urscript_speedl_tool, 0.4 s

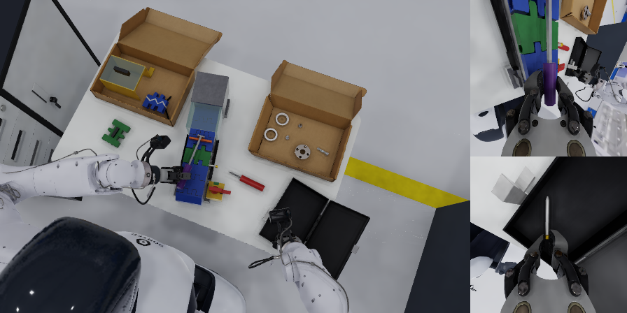R 166 1292 65, -8 92 39, 98 1 18, 8. L -150 1180 247, 72 69 13, 70 -70 -17, 24. Camera 1321, 1 97 25, 100 -1 0

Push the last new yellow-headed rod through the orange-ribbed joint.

speedl(in_tool([0.150, -0.024, -0.099, 0.20, 0.05, -0.62]), a=5) # right
rq_move(255) # right
speedl(in_tool([0.000, 0.000, 0.000, 0.00, 0.00, 0.00]), a=5) # left
rq_move(239) # left
